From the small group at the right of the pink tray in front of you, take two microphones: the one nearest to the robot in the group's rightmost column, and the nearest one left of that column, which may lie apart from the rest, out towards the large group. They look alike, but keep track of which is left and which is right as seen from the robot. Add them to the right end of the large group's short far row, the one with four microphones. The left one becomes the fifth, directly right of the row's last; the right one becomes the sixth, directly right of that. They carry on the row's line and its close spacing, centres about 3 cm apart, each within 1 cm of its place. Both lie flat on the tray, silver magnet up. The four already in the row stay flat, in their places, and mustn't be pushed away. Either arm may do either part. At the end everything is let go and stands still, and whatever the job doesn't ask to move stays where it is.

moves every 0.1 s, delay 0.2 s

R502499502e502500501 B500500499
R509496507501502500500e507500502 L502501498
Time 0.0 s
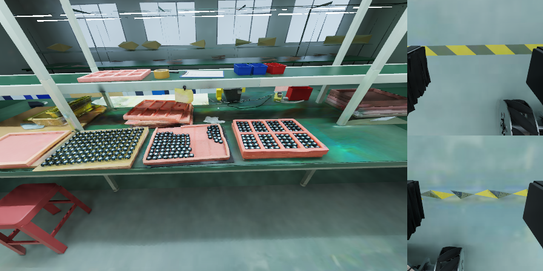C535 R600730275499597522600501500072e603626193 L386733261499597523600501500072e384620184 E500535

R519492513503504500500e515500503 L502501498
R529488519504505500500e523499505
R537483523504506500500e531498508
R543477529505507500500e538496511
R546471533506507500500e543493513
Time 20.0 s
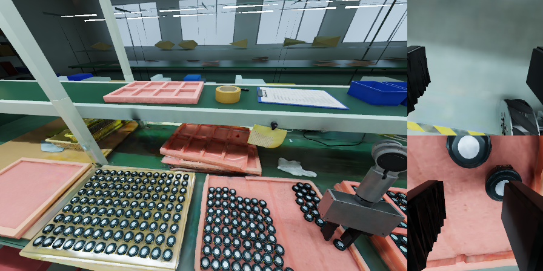C535 R600634294494598483594500466040e655522276 L385731262499597523600501500072e384618185 E500535

hold
hold
R500503500
R500506501
R501505500
R500502499
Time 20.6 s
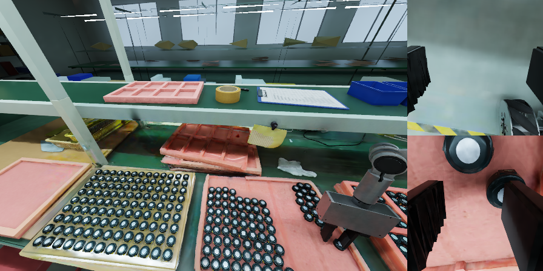C535 R600637294494598483594500466040e655523277 L385731262499597523600501500072e384618185 E500535

R500501500
R500502500
hold
hold
R499500496
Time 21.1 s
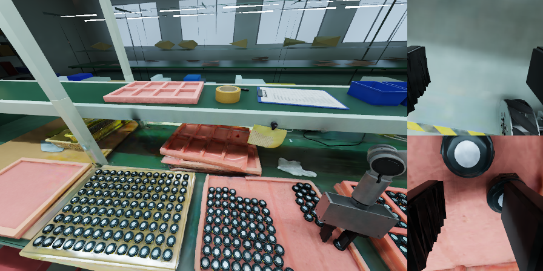C535 R600638294494598483594499466040e654523278 L385731262499597523600501500072e384618185 E500535

R497500493
R497500493
R497500492
R497500491
R497500491
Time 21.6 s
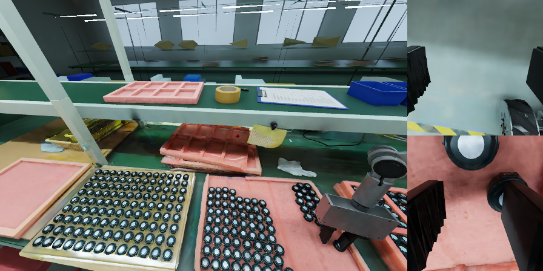C535 R599638293495599484594500467040e654523277 L385731262499597523600501500072e384618185 E500535

R499493495
R500486499
R504478503
R510473505
R505484505
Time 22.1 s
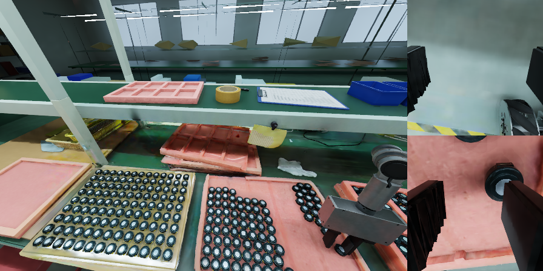C535 R599634290495598483594499467040e655522276 L385731262499597523600501500072e384618185 E500535

R500497503
hold
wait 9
R500500508502501499500
R500500517504501499500
R501507520504501499500
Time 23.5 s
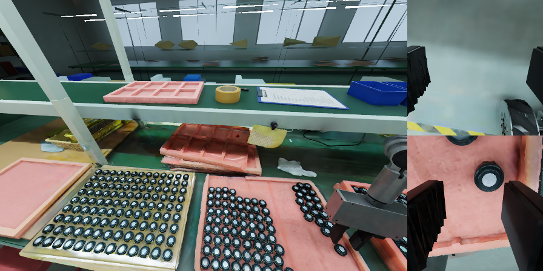C535 R601629291495598483594499467040e658521271 L385731262499597523600501500072e384618185 E500535

R501514521504502498500
R501516511
R501516501
R500509499
R500502499
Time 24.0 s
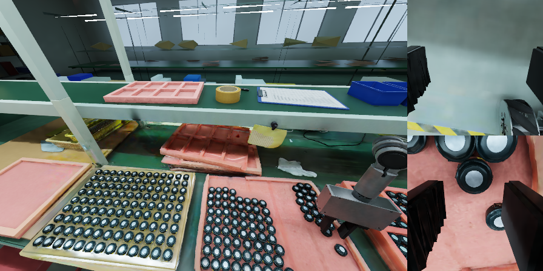C535 R601634300496599490593500464040e655521276 L385731262499597523600501500072e384618185 E500535

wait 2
R500501501
R500502502
R500502501
R500502501
R501502501
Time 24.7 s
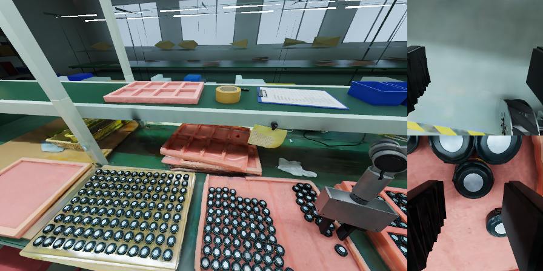C535 R601636299497599489593499464040e654521277 L385731262499597523600501500072e384618185 E500535

R500502501
R500502501
R500503500
R500503500
R500502500
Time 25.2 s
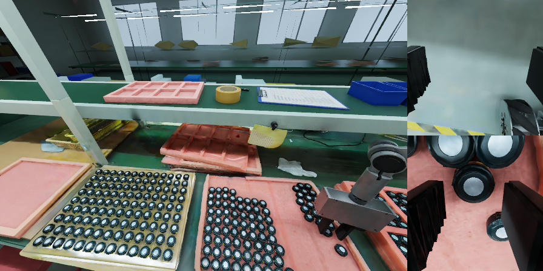C535 R602637300497599489593499464040e654522277 L385731262499597523600501500072e384618185 E500535

R500502500
hold
R500502500
R500503500
R500503500
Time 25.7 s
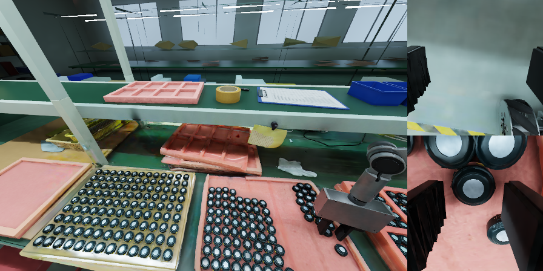C535 R602638300497599489593499464040e653522278 L385731262499597523600501500072e384618185 E500535

R500502501
R500502500
hold
R500502500
R500502501
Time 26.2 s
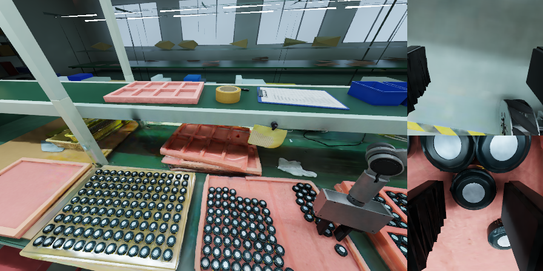C535 R602639300497599489593499464040e653522279 L385731262499597523600501500072e384618185 E500535

R500502500
R500503500
R500503500
hold
hold
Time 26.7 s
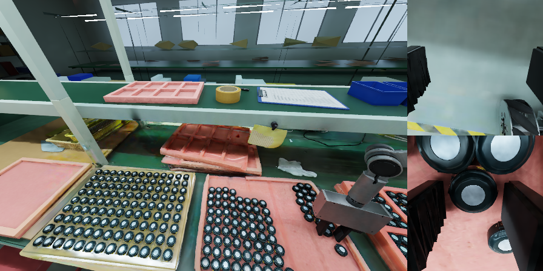C535 R602640300497599489593499464040e653523279 L385731262499597523600501500072e384618185 E500535

hold
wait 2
R500500500501500501484
R500500500501500501484
R500500501500500500495
hold
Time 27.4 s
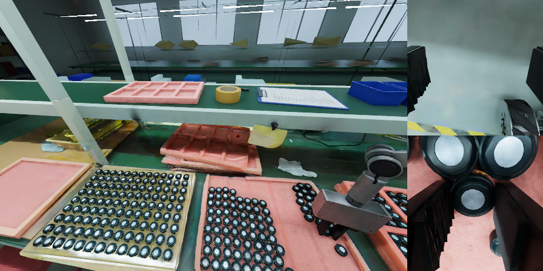C535 R601641301496599491593500464028e653523279 L385731262499597523600501500072e384618185 E500535

hold
R500500500500500500506
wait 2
R500493499
R500487498
R494483502501494501500
R489481506501488501500
R482485511500481500500
R476489515500475499500
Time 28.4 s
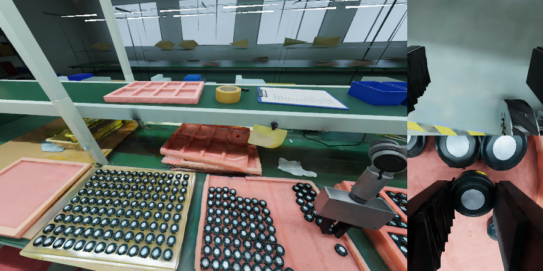C535 R600635300497599490596500470028e652521278 L385731262499597523600501500072e384618185 E500535

R471492517500470499500
R468494519500466500500
R465495521500462500500
R461495523500459500500
R460497524500458500500
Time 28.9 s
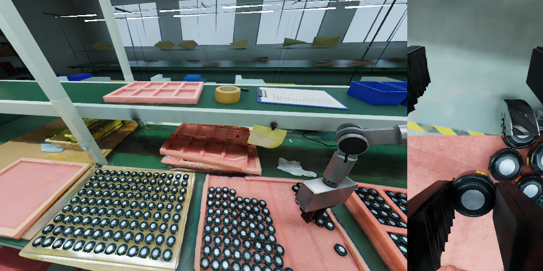C535 R588630309502599490598500519028e640518287 L385731262499597523600501500072e384618185 E500535

R459498524500457500500
R458499523500457499500
R458500524501457499500
R458501524500457500500
R458501524500457500500
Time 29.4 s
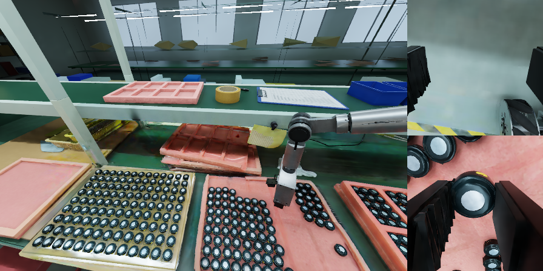C535 R564628323509599495544500590028e614521299 L385731262499597523600501500072e384618185 E500535

R457501524500457500500
R458502523500457500500
R464507520500464500500
R471510516500471500500
R484514508500485500500
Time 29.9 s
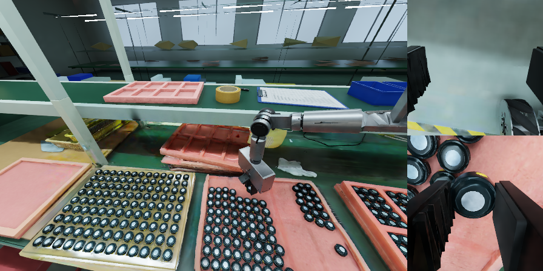C535 R544628336510599503468500595028e595527303 L385731262499597523600501500072e384618185 E500535

R496519500
R500511499
R500503499
hold
hold
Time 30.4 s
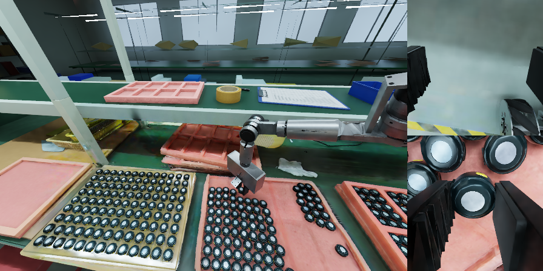C535 R536635340509599505445501583028e588534304 L385731262499597523600501500072e384618185 E500535

hold
R501500501
R501501502
R501501501
R501501501
R501501502
R501501501
R500502500
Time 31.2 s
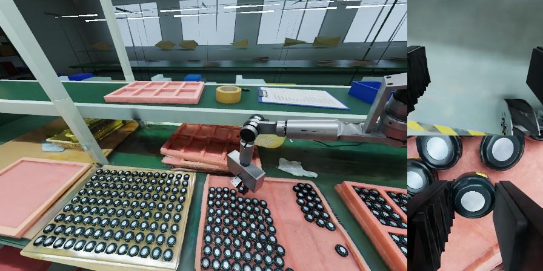C535 R537635341509599505445500584028e588534304 L385731262499597523600501500072e384618185 E500535

R500503500
R500503499
R500502499
R500502500
R500502500
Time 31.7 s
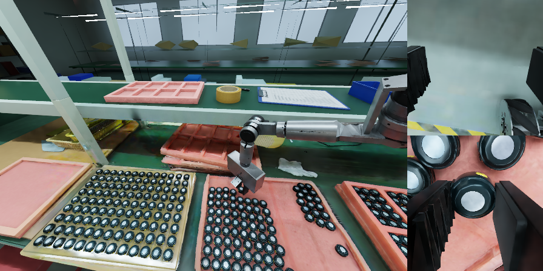C535 R537636341509599505445500584028e588535305 L385731262499597523600501500072e384618185 E500535

R500503500
R500503500
R500502500
R500502500
R500503500
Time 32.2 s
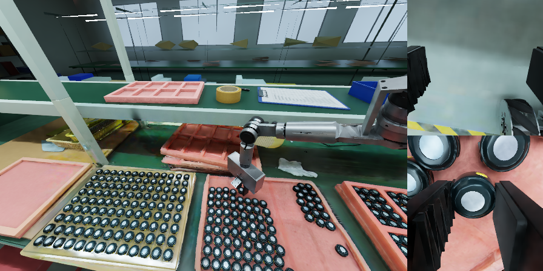C535 R537637341509599505445500584028e588535305 L385731262499597523600501500072e384618185 E500535

R500502499
R500502499
R500503500
R500503500
R500502500
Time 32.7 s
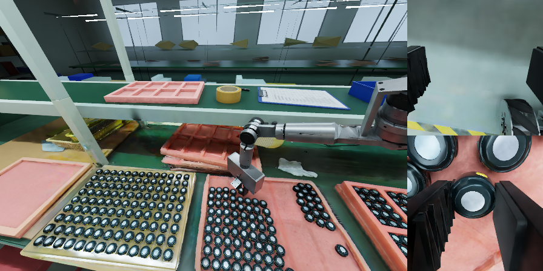C535 R537638341509599505445500584028e588536305 L385731262499597523600501500072e384618185 E500535

R500502500
R500502500
R500502500
R500503500
R500503500
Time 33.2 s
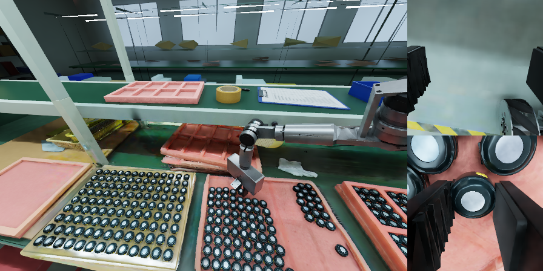C535 R537639341509599505445500584028e587537305 L385731262499597523600501500072e384618185 E500535

R500502499
R500502499
R500503500
hold
R500500500
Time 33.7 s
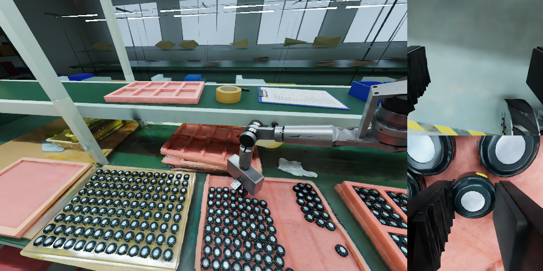C535 R537640341509599505445500584028e587537305 L385731262499597523600501500072e384618185 E500535

hold
R500500500
R500499500
hold
R500499500500500500514
hold
R500500500500500500494
R500500499500500500490
hold
